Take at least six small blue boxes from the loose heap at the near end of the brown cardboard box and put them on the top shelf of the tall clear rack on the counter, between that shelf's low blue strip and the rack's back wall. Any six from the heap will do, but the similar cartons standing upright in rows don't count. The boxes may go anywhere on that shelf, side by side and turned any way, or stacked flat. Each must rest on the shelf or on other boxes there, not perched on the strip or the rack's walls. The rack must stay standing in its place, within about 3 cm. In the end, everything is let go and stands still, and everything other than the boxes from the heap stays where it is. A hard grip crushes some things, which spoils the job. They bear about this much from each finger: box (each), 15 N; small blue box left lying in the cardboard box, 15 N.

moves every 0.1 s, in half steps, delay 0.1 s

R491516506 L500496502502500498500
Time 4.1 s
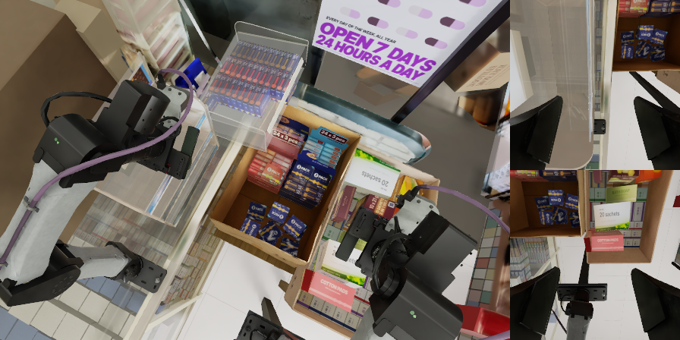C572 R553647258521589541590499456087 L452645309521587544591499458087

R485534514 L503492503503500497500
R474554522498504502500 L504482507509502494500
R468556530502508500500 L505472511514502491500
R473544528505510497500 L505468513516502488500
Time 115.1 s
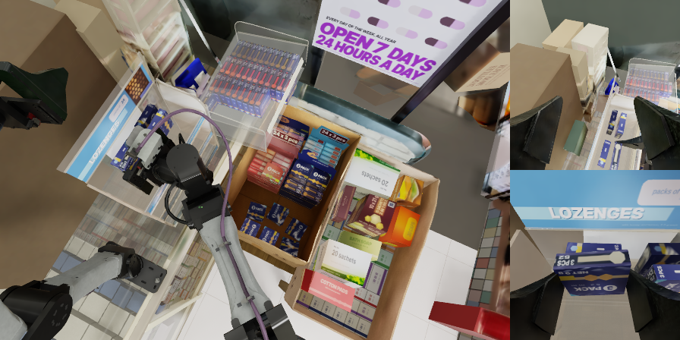C572 R426652309409511540540502592071 L416584320510508599600500490087

R492470500513500503500
R492474500511500504500
R492478502511500502500
R492480500511500502500
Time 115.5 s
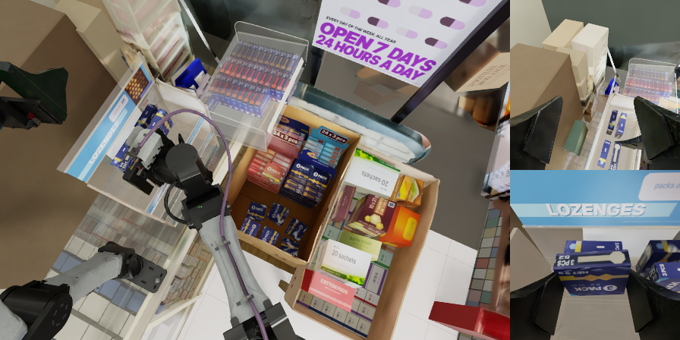C572 R426653309409512540540503591071 L416584320510508599600500490087

R494476499511500504500
R494470499513500503500
R494468499515500505500
R494468499515500505500
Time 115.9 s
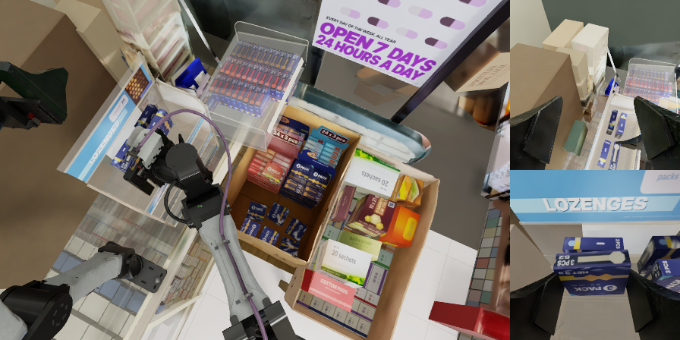C572 R426654309409514540540504591071 L416584320510508599600500490087

R494466499515500505500
R494466499515500505500
R494468499513500505500
R496468501513500505500
R498470502511500504500
R500474502509500504500
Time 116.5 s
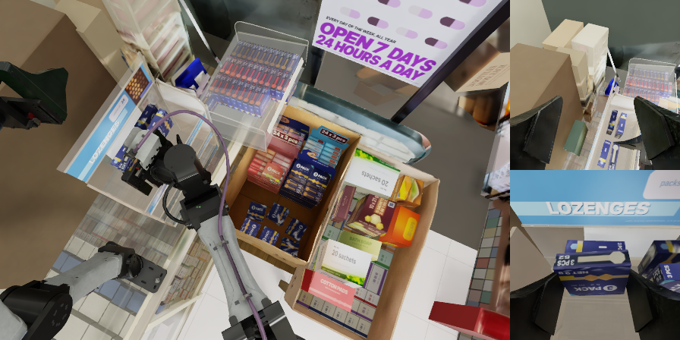C572 R425654309409512540540502592071 L416584320510508599600500490087

R500480500507500503500
R500482500
R502486498
R502488498
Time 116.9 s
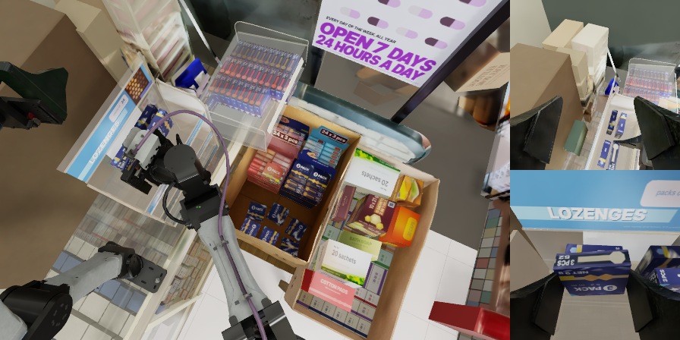C572 R425652309409510540540499592071 L416584320510508599600500490087

R502490498
R502490498
R502490498
R502490498
R502490498
R502490498
R502492498
R500494500
hold
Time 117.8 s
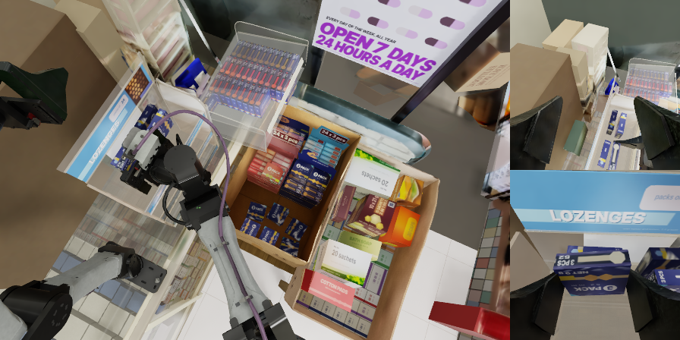C572 R425651309409510540540499592071 L416584320510508599600500490087

hold
hold
R500508500
R500516500496500499500
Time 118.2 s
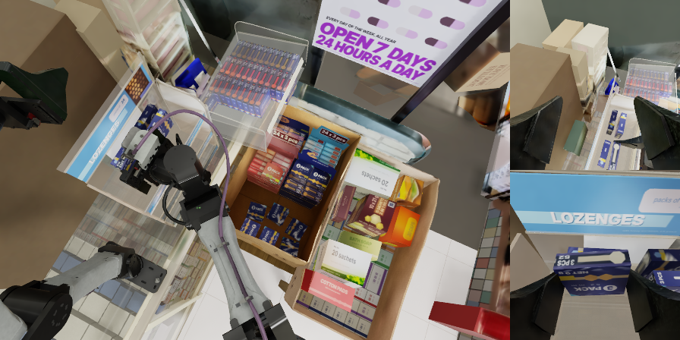C572 R425650309409509540540499592071 L416584320510508599600500490087

R500522500493500497500
R500526500493500497500
R500530500493500495500
R502532500491500496500
R500532500491500496500
R500532500491500496500
R500532500491500496500
R500532500491500496500
R502532500491500496500
R500532500491500496500
R502532500491500496500
R502530500491500496500
R500528500493500495500
R500526500493500497500
R500522502
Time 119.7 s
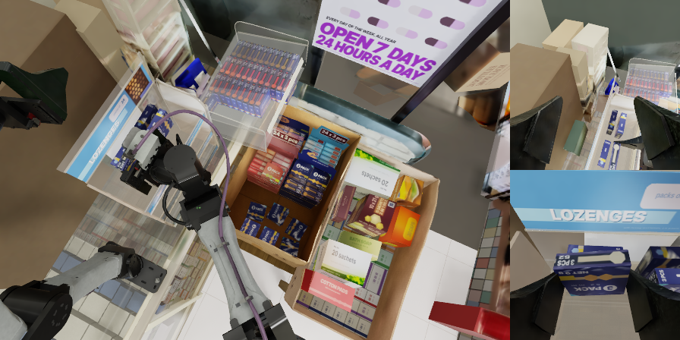C572 R425652309409511540540500592071 L416584320510508599600500490087

R500518502
R499510504
R498506502
R500504502
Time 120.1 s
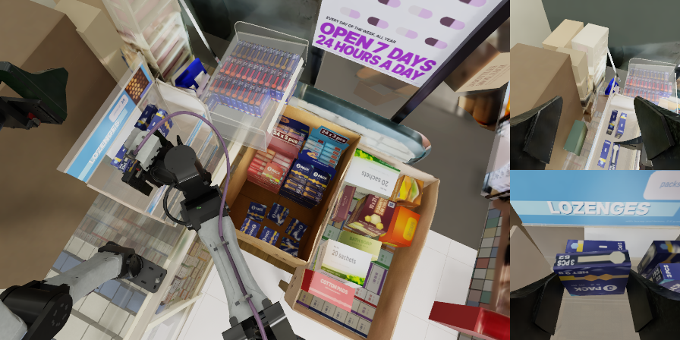C572 R425654309409512540540501592071 L416584320510508599600500490087

hold
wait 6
R500496502
R500496502
R498496500502500500517
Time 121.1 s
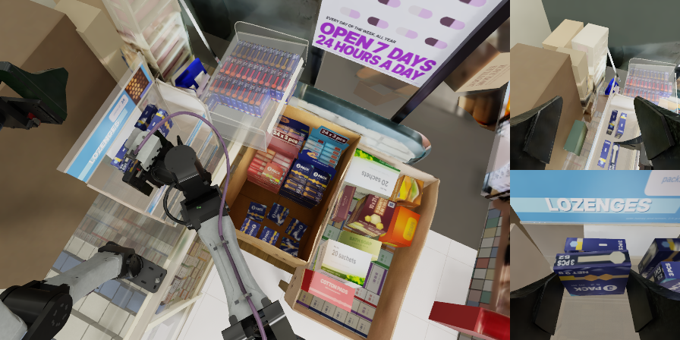C572 R425655309409513540540501592071 L416584320510508599600500490087

R498496500502500500517
R500496500502500500512
R500496502
hold
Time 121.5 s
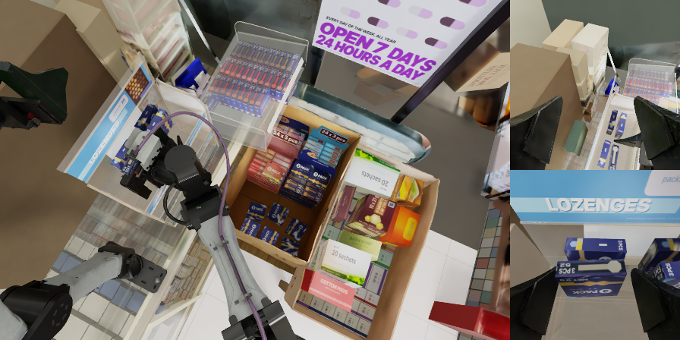C572 R425655309409513540540501592087 L416584320510508599600500490087

hold
hold
hold
hold
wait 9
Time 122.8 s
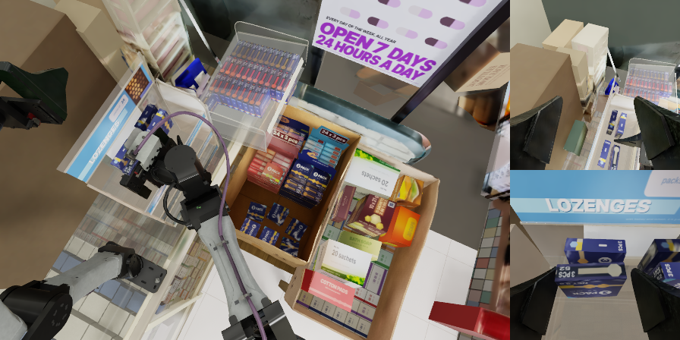C572 R425654309409512540540501592087 L416584320510508599600500490087

R505484497
R510470492
R531454481
R549442469
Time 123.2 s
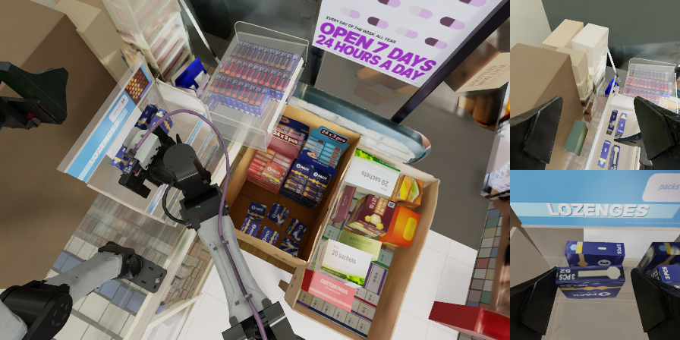C572 R425653309409513540540501592087 L416584320510508599600500490087

R575442457
R590436445503500503500
R591450437
R586484436494498499500
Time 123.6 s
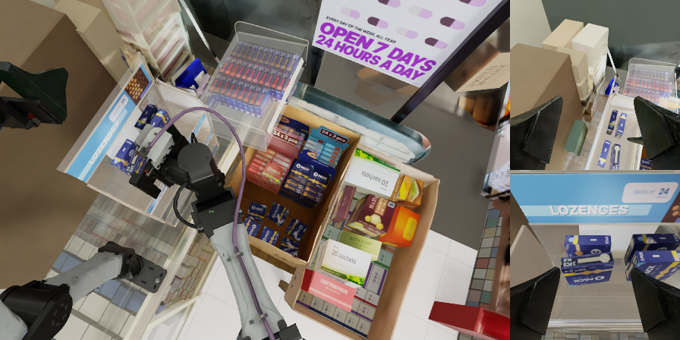C572 R437644306411512544544500590087 L416584320510508599600500490087

R583508439485500497500
R585524440480504494500
R558520448483500496500
R559524450480504494500
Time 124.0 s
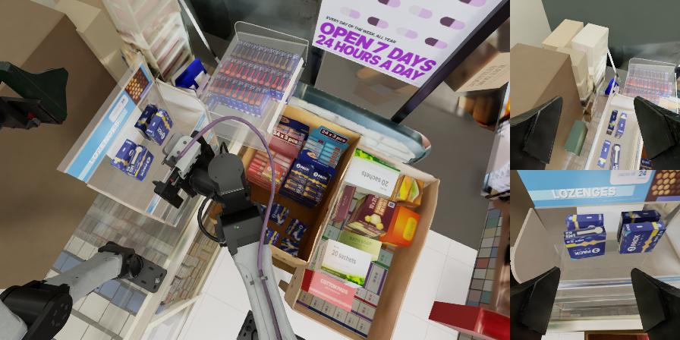C572 R450645302413516547548504588087 L416584320510508599600500490087

R563532449476508493500
R571540450472512492500
R575548451470516492500
R573556451467518491500
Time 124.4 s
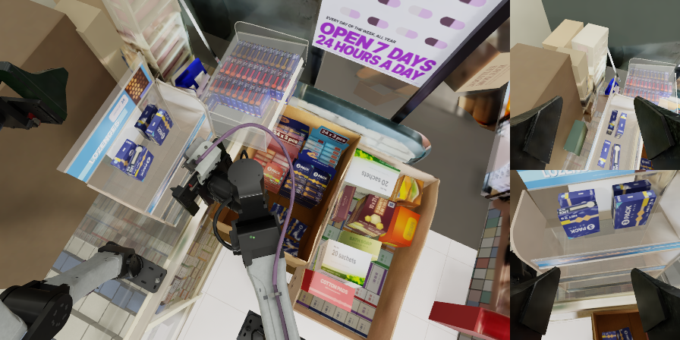C572 R460648298417523551554511583087 L416584320510508599600500490087

R568562455467518491500
R567570459467520491500
R568576463467522489500
R564572464467520491500
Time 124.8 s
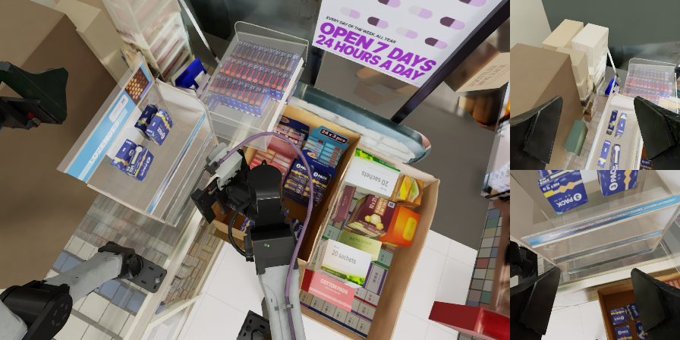C572 R469655295423533554562518576087 L416584320510508599600500490087

R562574466467522491500
R560578466467522491500
R554578468469522490500
R554580468469522490500
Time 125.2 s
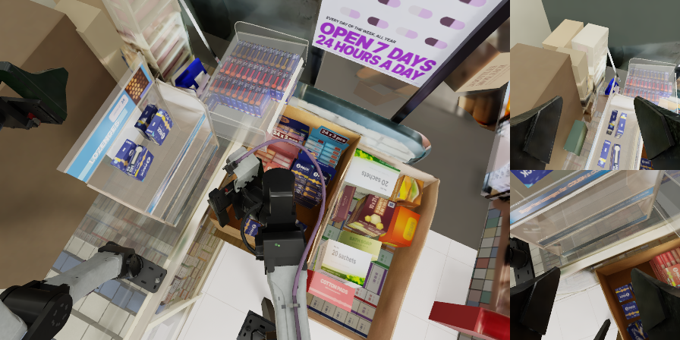C572 R478665294431545557571526565087 L416584320510508599600500490087

R555584470469522488500
R551582472469522490500
R551590472467522491500
R551600472463524490500
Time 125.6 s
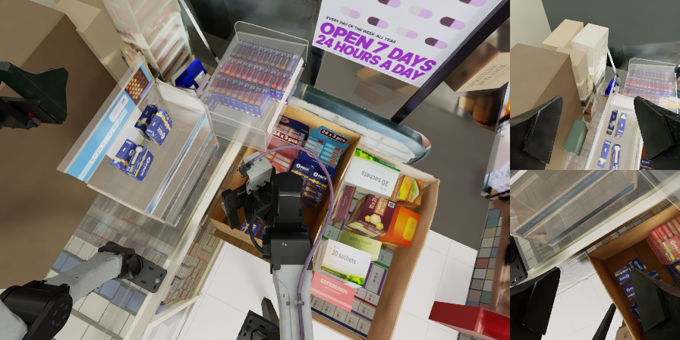C572 R487675293441556559580528553087 L416584320510508599600500490087

R547602473461524492500
R547606471461524492500
R547606469461526492500
R543598470462526494500
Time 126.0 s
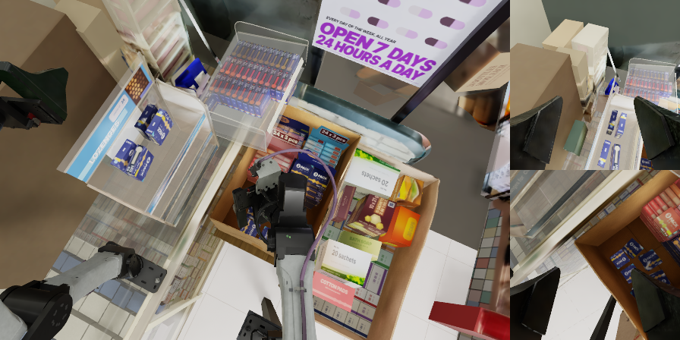C572 R493686292450566556586529542087 L416584320510508599600500490087

R539600471462526494500
R538602469462528494500
R534596468464526496500
R532598470464528496500
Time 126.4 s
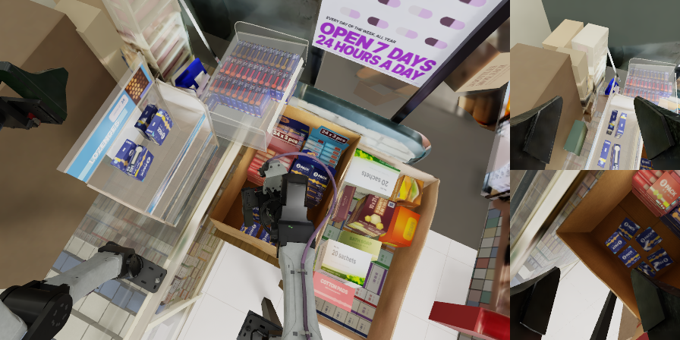C572 R499701290460578549592530526087 L416584320510508599600500490087

R533596474466528493500
R529592475468528495500
R529596473468528493500
R529596473468528493500
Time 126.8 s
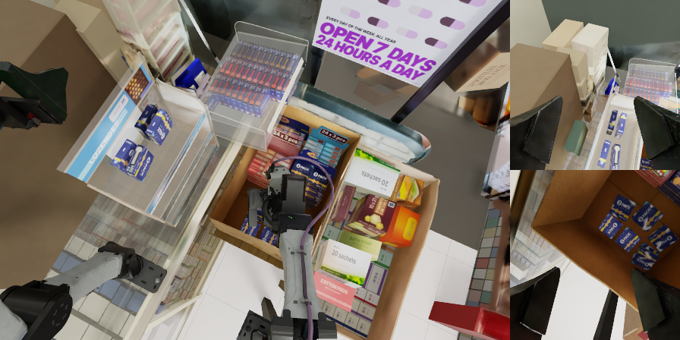C572 R503712289468585541595529514087 L416584320510508599600500490087

R527594474468528495500
R523596473468528493500
R521594473468528493500
R517590476470528492500
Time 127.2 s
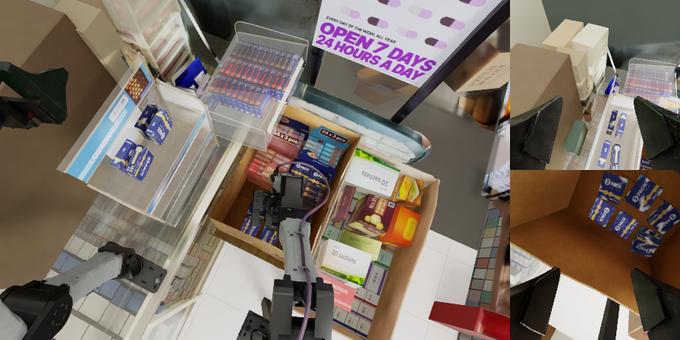C572 R506728286476593528597525499087 L416584320510508599600500490087

R509590477471528490500
R504586483471528490500
R501582485473528489500
R488584482471528488500
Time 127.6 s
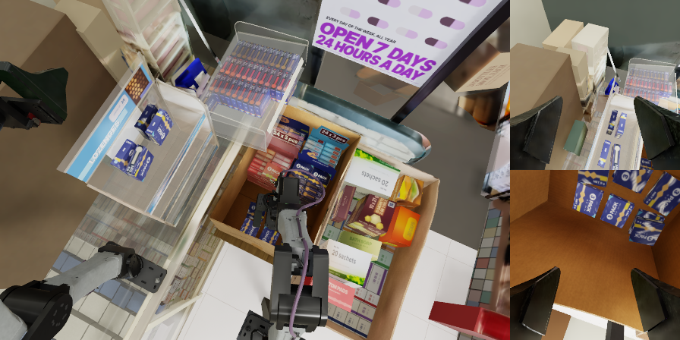C572 R509743284484597516597519484087 L416584320510508599600500490087

R478584476469528488500
R476576475471526488500
R465572481470528486500
R456568487472532484500
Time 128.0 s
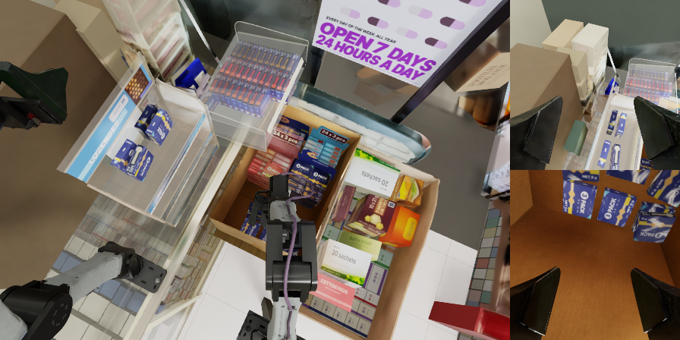C572 R505754283489599506596512475087 L416584320510508599600500490087

R462548484477528487500
R461544472475526487500
R468540464473526489500
R477534468475522489500
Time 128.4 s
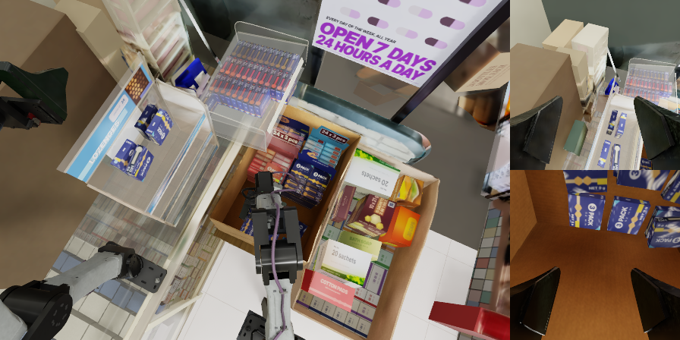C572 R498762288495600503594506466087 L416584320510508599600500490087

R477534460478518493500
R482530455478514493500
R487532458480512494500
R490530461482510494500
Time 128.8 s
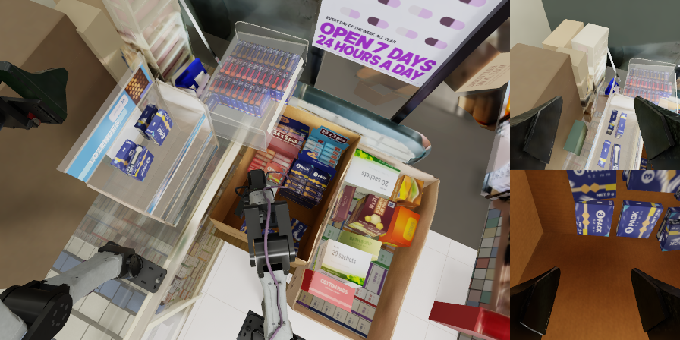C572 R494767290497600501592504461087 L416584320510508599600500490087

R493526460483508496500
R496524464485508495500
R497520466487506495500
R497518468489506496500
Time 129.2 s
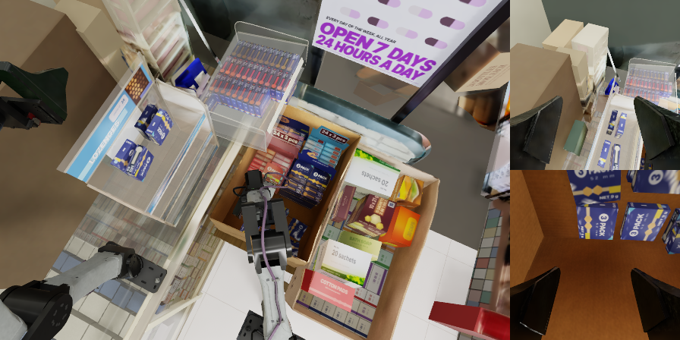C572 R493771290497600500591502459087 L416584320510508599600500490087

R496518472491506496500
R497516476491506498500
R499514478491506498500
R499510476491504498500
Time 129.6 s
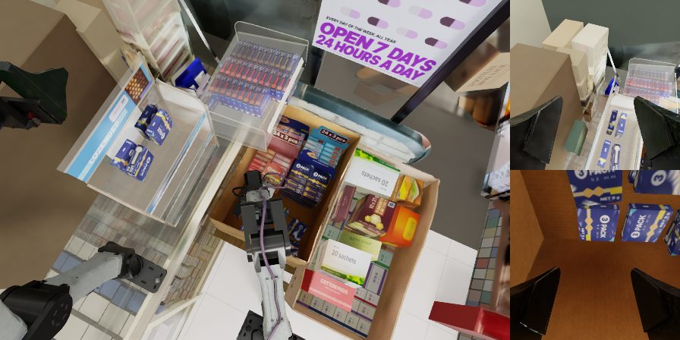C572 R492772290497600500591502459087 L416584320510508599600500490087

R500510473491504498500
R500510471491504496500
R499510469491504496500
R499510469489504496500
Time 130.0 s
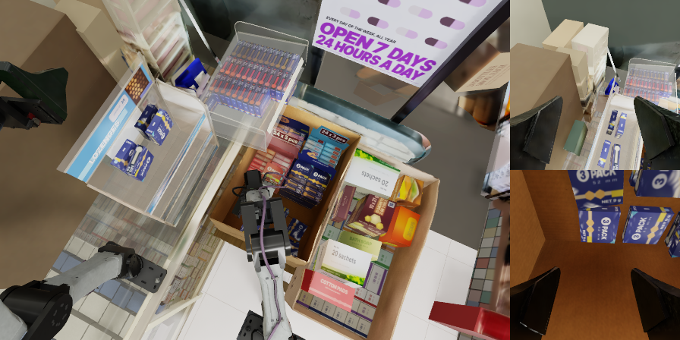C572 R492772291497600501591503459087 L416584320510508599600500490087

R501508469489504498500
R502508471491504498500
R503504475491502498500
R504502479493502497500
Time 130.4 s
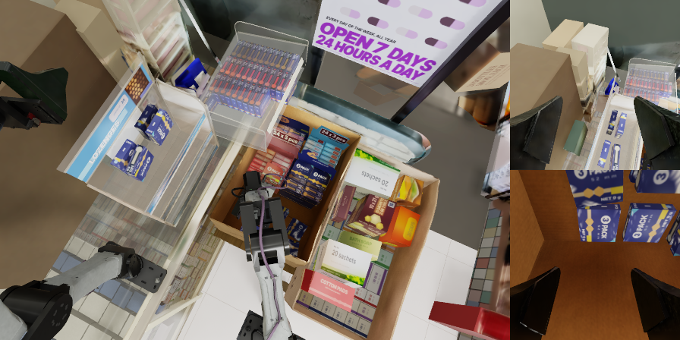C572 R492773289498600499590501457087 L416584320510508599600500490087

R502500483494500499500
R503500485
R501498487
R501498494
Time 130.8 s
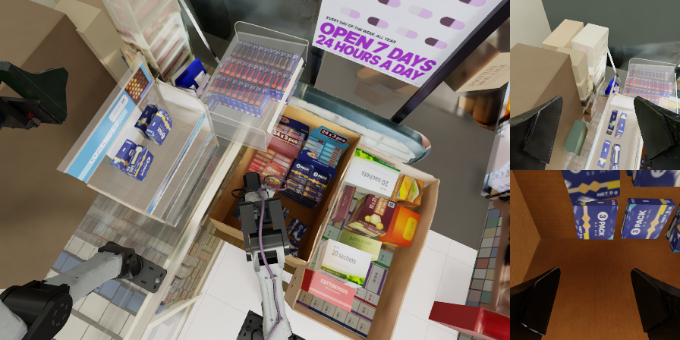C572 R492773288499600498590500456087 L416584320510508599600500490087

R501500496
hold
hold
hold
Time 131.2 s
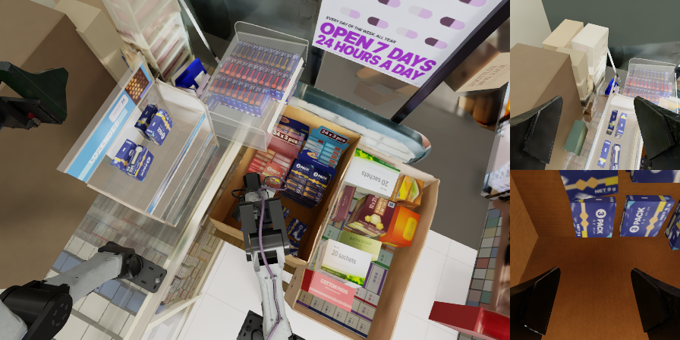C572 R492773287499600496590499456087 L416584320510508599600500490087

R498516500
R498534498
R496550499
R493556508
R490556521509500502500
R488554531513498501500
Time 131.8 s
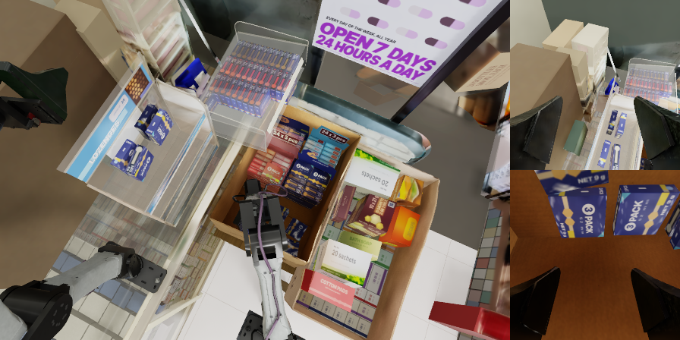C572 R493782280500599488590495457087 L416584320510508599600500490087

R489552533513500501500
R490548529513500501500
R492538528511500502500
R490530539515500503500
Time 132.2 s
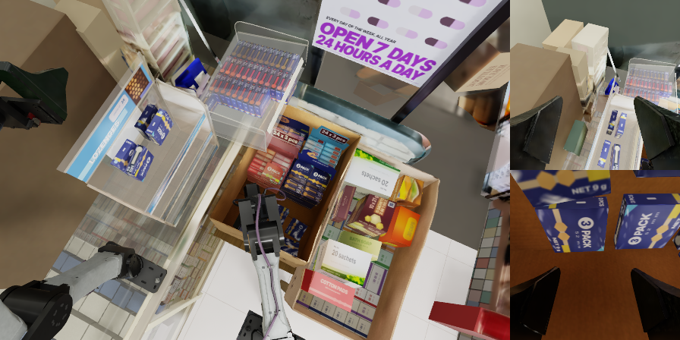C572 R493790278500599486590494457087 L416584320510508599600500490087

R490526549517500502500
R489524552517500502500
R490516549517500502500
R489512545515500503500
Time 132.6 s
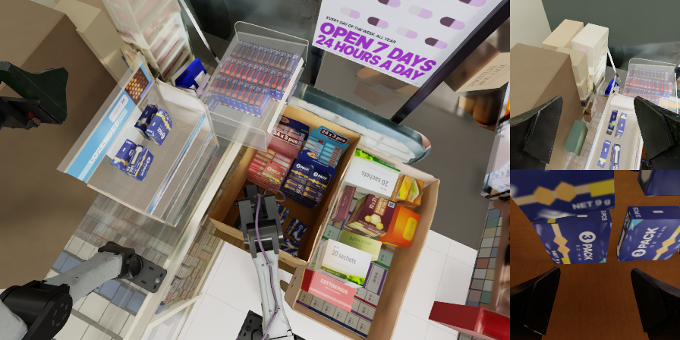C572 R493794280500599488590495457087 L416584320510508599600500490087

R490510547515500503500
R490512549517500502500
R490508547517500502500
R490504547515500503500
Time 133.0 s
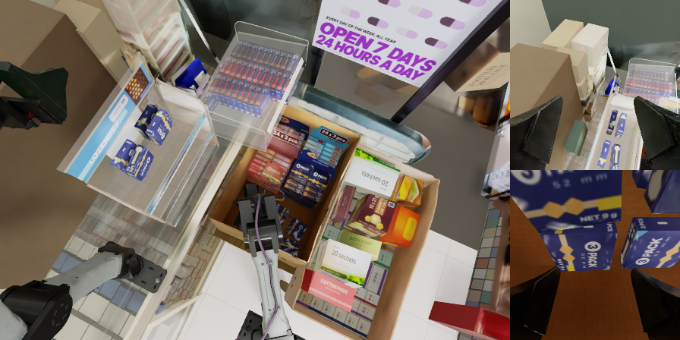C572 R492795281500599490590496457087 L416584320510508599600500490087

R489502545515500503500
R491502543515500503500
R491500535513500501500
R493502532513500501500
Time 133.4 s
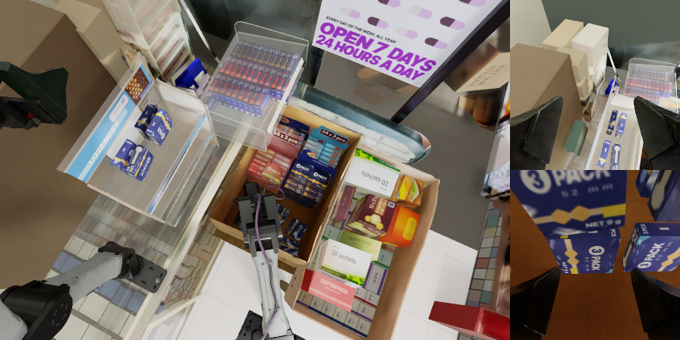C572 R492795283500600491590497457087 L416584320510508599600500490087

R493502532513500501500
R493502532513500501500
R492500530511500502500
R495500526509500502500
R498500517
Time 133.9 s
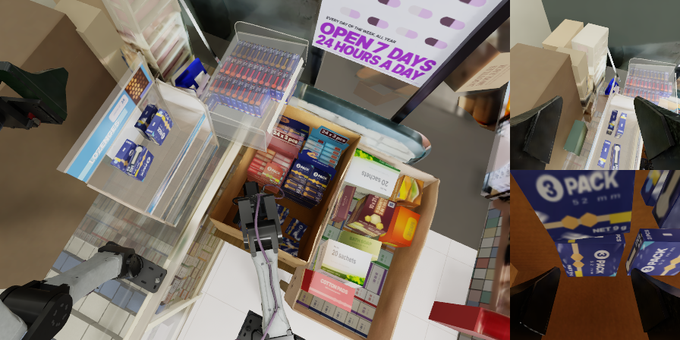C572 R491795286499600496591499457087 L416584320510508599600500490087

R499500506
hold
hold
hold
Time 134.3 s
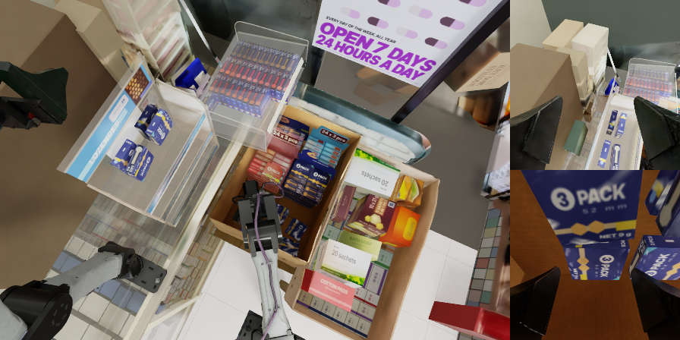C572 R491795287499600497591500457087 L416584320510508599600500490087

R503502503
R504504509
R505512511
R503516503
R505514493
R505516487494500499500
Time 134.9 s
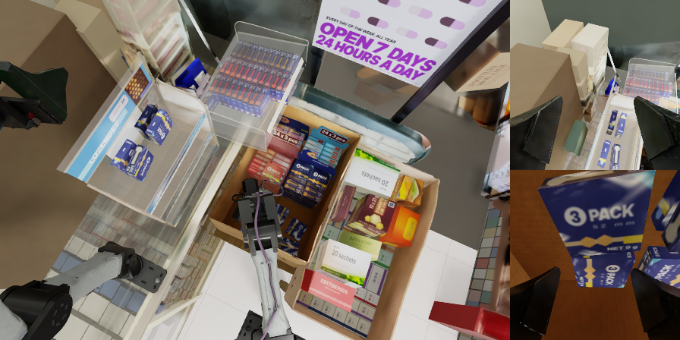C572 R491797291498600499591501457087 L416584320510508599600500490087

R506516489494500499500
R504516491
R504516489
R505514487
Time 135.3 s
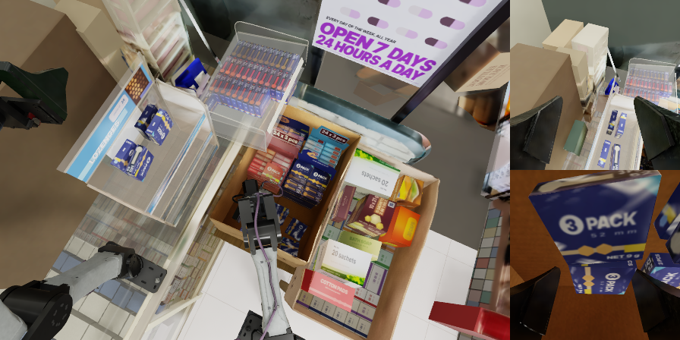C572 R491800290498600498591501457087 L416584320510508599600500490087

R506510490
R505504493
R503502495
R505502493
